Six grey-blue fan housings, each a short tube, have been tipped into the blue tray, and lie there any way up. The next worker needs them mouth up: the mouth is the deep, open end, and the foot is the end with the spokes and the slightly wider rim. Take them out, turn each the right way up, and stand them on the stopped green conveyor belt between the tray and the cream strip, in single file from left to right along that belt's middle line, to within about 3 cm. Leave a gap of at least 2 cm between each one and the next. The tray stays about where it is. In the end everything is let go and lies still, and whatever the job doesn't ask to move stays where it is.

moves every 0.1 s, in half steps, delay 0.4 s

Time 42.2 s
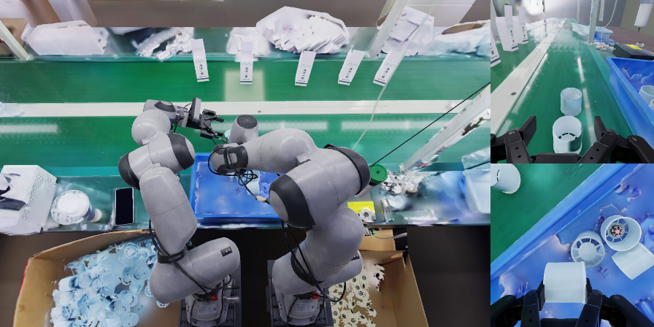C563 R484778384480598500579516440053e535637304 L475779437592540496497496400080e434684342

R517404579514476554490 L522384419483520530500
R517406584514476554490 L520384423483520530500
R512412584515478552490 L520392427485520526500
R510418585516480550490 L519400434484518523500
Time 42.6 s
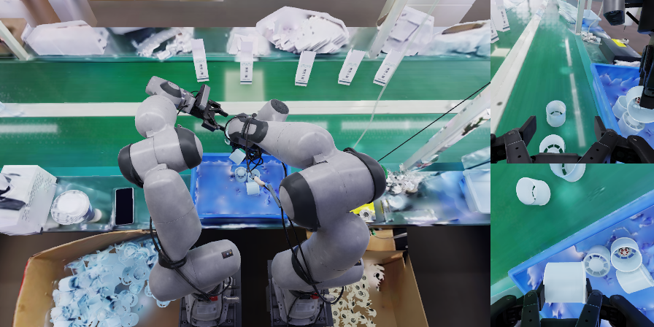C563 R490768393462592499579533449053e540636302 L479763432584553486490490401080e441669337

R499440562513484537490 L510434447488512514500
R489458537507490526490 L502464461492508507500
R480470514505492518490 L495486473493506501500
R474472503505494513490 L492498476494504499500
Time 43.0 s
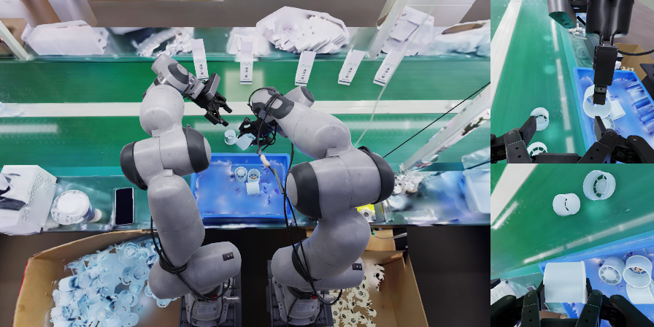C563 R496755406440580500573555460053e545637306 L484744424571566474482481403080e448657330

R476470499504496511490 L495500478495504497500
R479468498504496511490 L497500479495504497500
R483472498503498508490 L500500482495504497500
R490480497504498506490 L501498489
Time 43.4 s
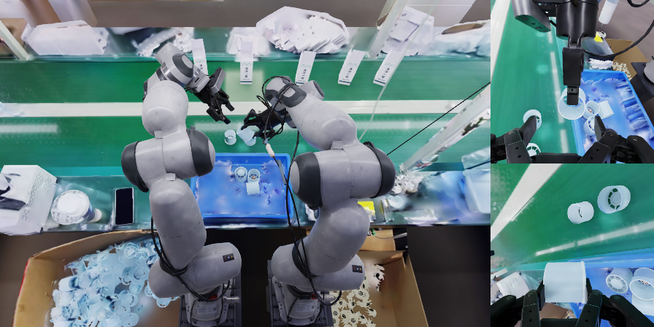C563 R498752412433574499570562464053e548640311 L485738421566569471481478404080e451654327

R496488494 L501498494
R502494492
R505496494
R505498494
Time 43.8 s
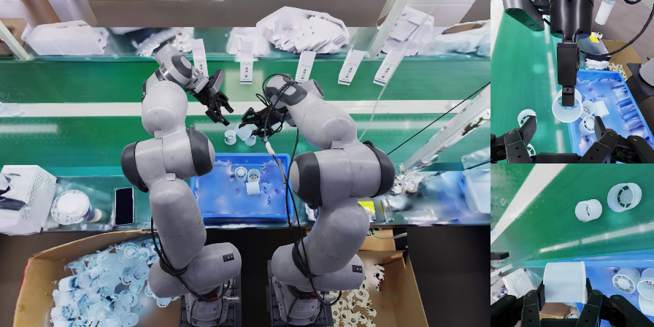C563 R496750413430572499568565466053e548640311 L485738419566568469480476405080e450654327

R504500493
R502502492
R501504494
R502504496
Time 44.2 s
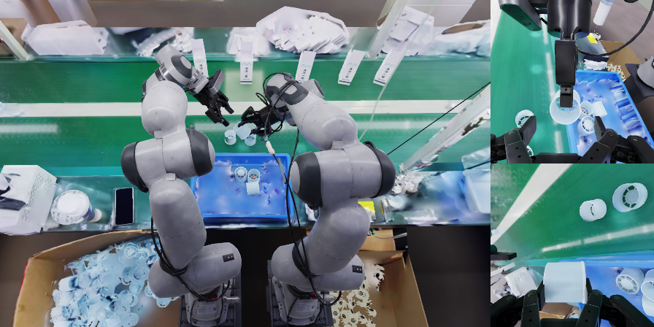C563 R495748413429570499567567468053e548640311 L485738418566567467479475405080e450654327

hold
hold
hold
hold
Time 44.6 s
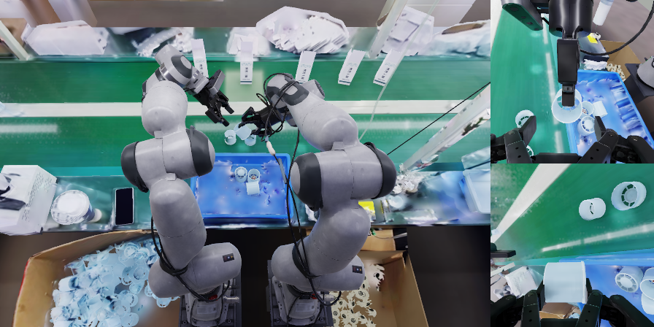C563 R495748412429570499567567467053e548639310 L485738418566567467479475405080e451654327

L513512495
L525526490
L539540484
L547550481
L546550483504496500500
L545544486506494501500
L539534488506494501500
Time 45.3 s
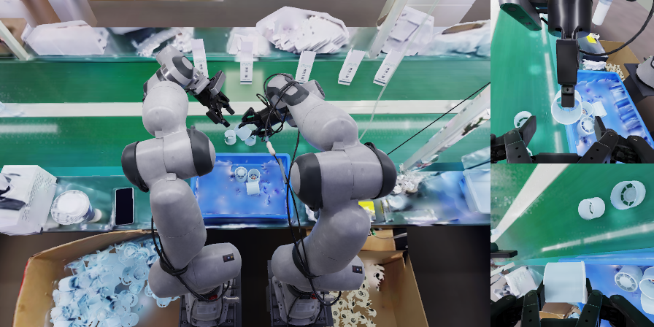C563 R496748412429570499567567467053e548639310 L486739416566567466478474406080e451654327

L537522489505494498500
L529512492505492498500
L524506496505492498500
L518502500505492498500
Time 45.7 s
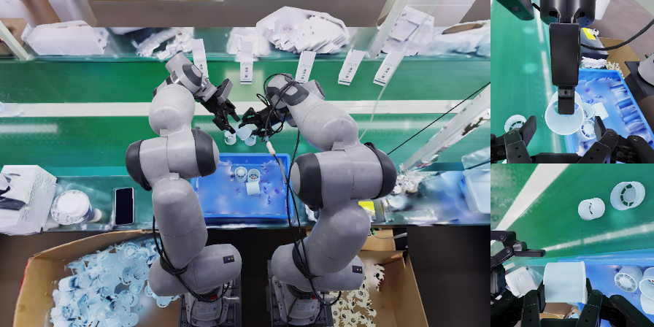C563 R496748412429571499567567467053e548639310 L491747414565568465477474406080e453653328

L516500503505492498500
L515498505505494498500
L515498505504494497500
L515498505504494497460
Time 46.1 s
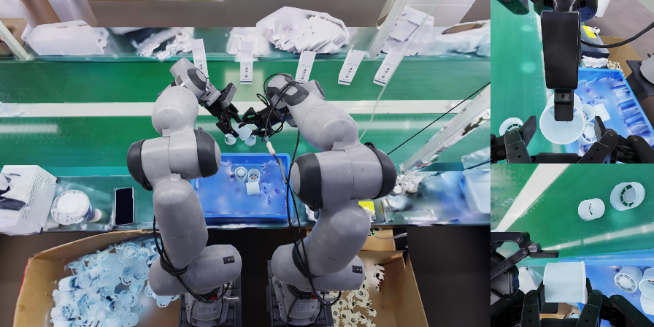C563 R496748412429571499567567467053e548639310 L494750412564568465477474406080e454653327

L515498505504494497460
L512498503504494497460
L506496501504496497460
L501496498501496498460
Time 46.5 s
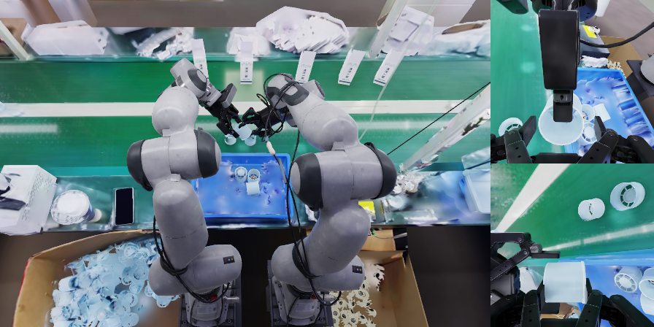C563 R496748412429571499567567467053e548639310 L494750412564568465477474406079e454652327

L500496500501498498460
L500496500501498498460
L500496500501500498460
hold
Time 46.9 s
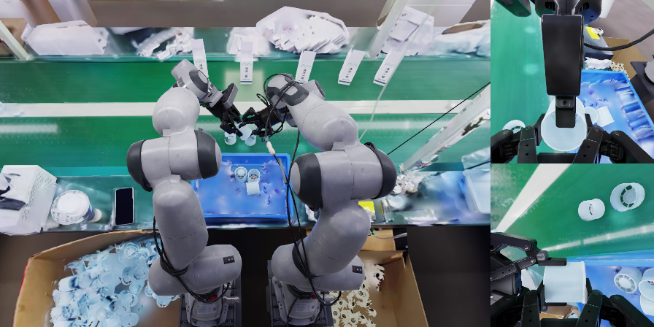C563 R496748412429571500567567468053e548639310 L496750412565568467479476405055e455652326

hold
hold
hold
R500500500496502498526
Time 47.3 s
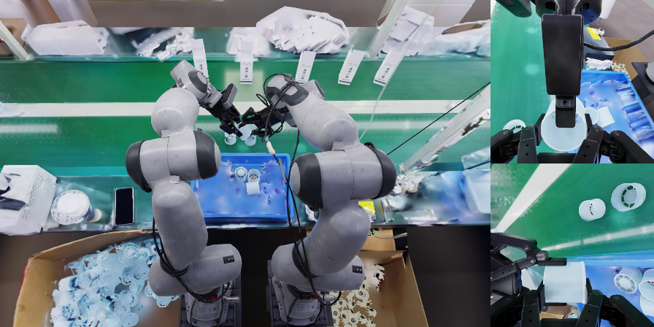C563 R496748412429571499567567469053e548639310 L496750412566568468479476405055e454651325

R500500500496502498526
R500500500498502499526
R500500500500500500519
R500500500503498499510 L497506496
L497508496
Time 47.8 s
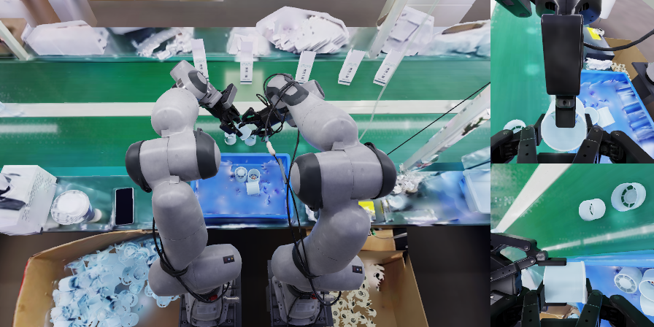C563 R496748412429571499567567468053e548639310 L496750412566568468479476405055e454651325

L497508496
L496506500
L497506501
L496504503
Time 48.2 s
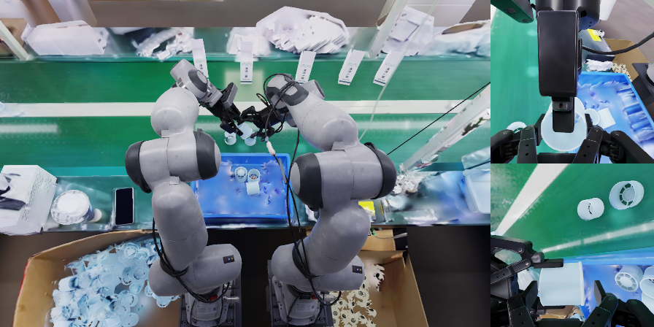C563 R496748412429571499566566466079e548639310 L497749412567568469479477405055e454651325

L497504501
L497504501
L497504501
R512490499 L493500505
R521480499 L488494507
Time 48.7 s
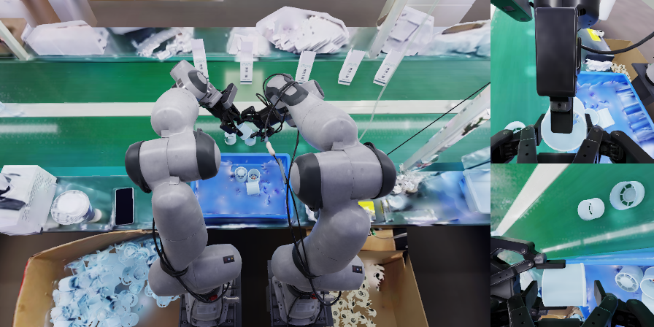C563 R495748412429571500567566466079e548639310 L496749412567568469479477405055e454651325

R537464498 L479484512
R551448496 L471474515
R549460482 L460474518
R544476468 L452478521
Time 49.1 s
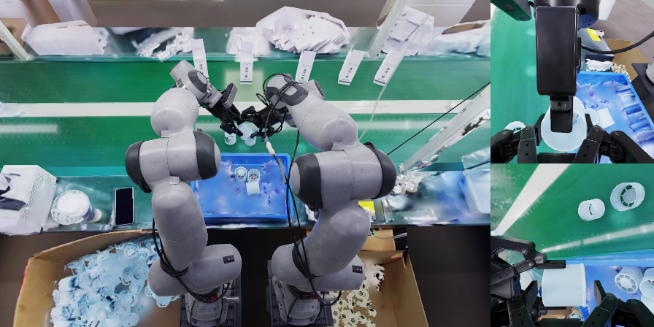C563 R496748412429571500567567467079e548639310 L496749412567568469479477405055e454651325

R523514453490504488500 L436502526499502506490
R504546442487510476500 L426524533500502509490
R494546448487512476500 L442528527501504507490
R486546451487516471490 L441536529505506513490
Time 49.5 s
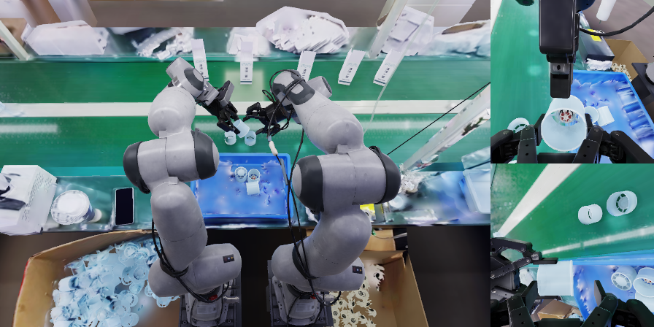C563 R501744413430571502567567468079e548638307 L494747413567568470480477405055e453651325

R484544454488520470490 L437542529508506520490
R491538460490520471493 L443538530510506521490
R490540457491522469500 L436542535515504523490
R490544457490524466500 L431550540516504526490
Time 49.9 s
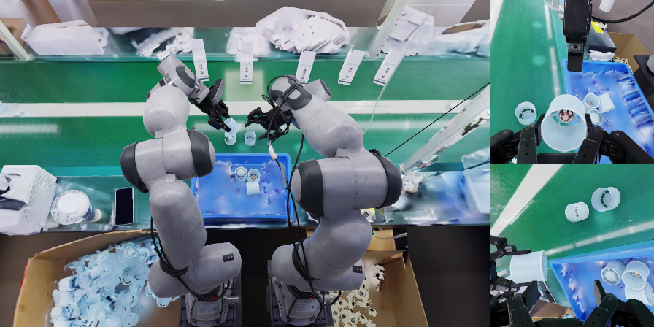C563 R504747409435576501570561464079e548637305 L484748417565571471481478404055e451653326

R493538461490522471500 L439546537514504525490
R491542460493524470500 L438550536516506526490
R491544460494526468500 L434554539517506529490
R493540463494524471500 L443548534514506525490
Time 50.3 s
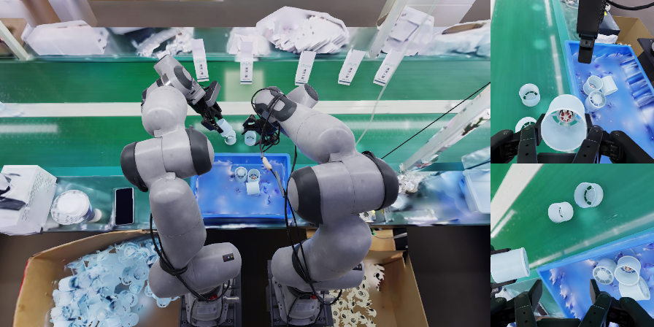C563 R501754405448585503575548455068e545635301 L474754419557577473481480404055e450654328

R491542460494524471500 L437550534515506528490
R491544460495526469500 L432554534515506528490
R493538463498524472500 L440548531514504525490
R491542464498526472500 L437550529514506527490
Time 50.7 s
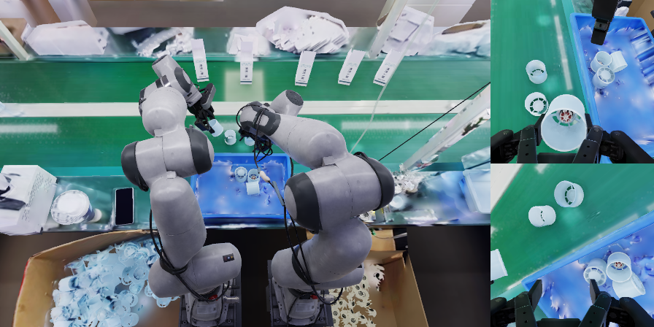C563 R499760401460591505576536447068e543635299 L466760423549584477482484403055e450655329

R489548463499528470500 L432554529515506529490
R491544469500526473500 L442548527514506527490
R489550468500526473500 L439552528515506528490
R488554470501528471500 L437556529515506528490
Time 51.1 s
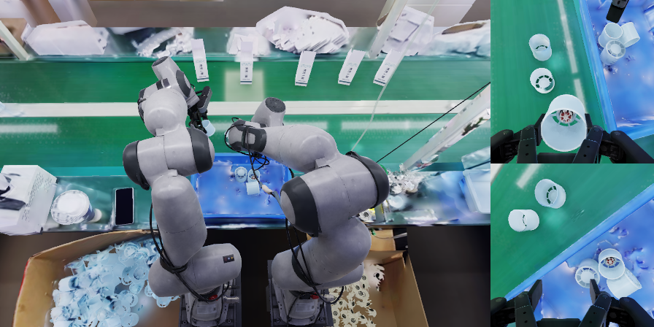C563 R497766396477597508574523437068e540635299 L455768428537591483481489402055e450657330

R492552476502526474500 L443550525514506527490
R491552478503526475500 L446554523514506527490
R494550479504524478500 L454552522513506524490
R495548482503524479500 L459550520511506523490
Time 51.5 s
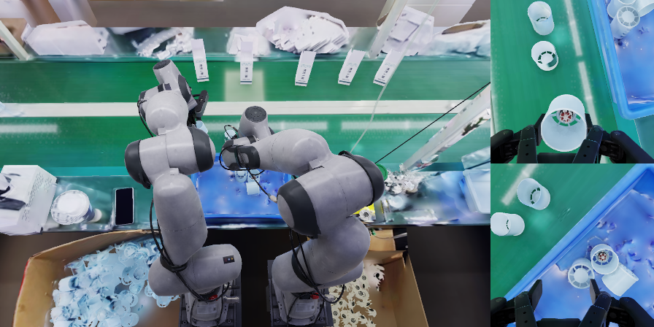C563 R495771391492599510570513429068e538635299 L446775431525596488481493402055e450658332

R498542486503520481500 L467542517510504521490
R499538488502518483500 L475538514509504518490
R502532492501516485500 L486534511508502515490
R504528497501514485500 L492528507506502514490
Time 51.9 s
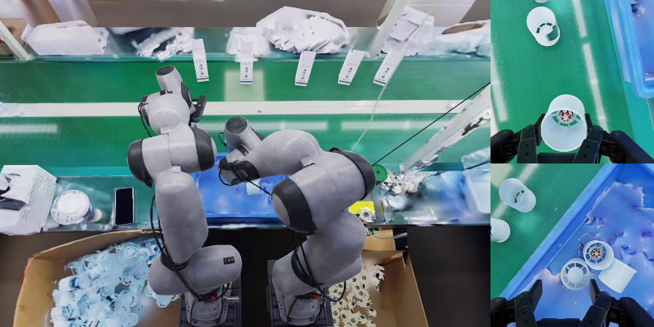C563 R493777388506599513563506423068e536636301 L438782434514599494479497402055e451660334

R504524500500512487500 L495526506505500512490
R504524500500512487500 L495522506505500512490
R504522500500512487500 L495522506505498512490
R504522500500512487500 L493520505505498512490
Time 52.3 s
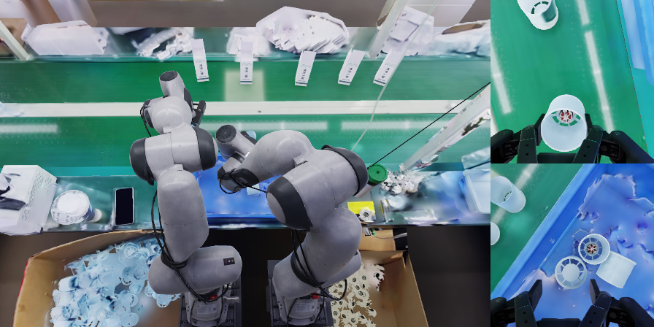C563 R492781385512598514558505419068e533638303 L434787435508600497477499403055e451662335

R504522500500510487500 L496518505504498511490
R505518503501508489500 L496512505503498508490
R506514505499506493500 L497508505503498508490
R508512506499504493500 L497504505504498506490
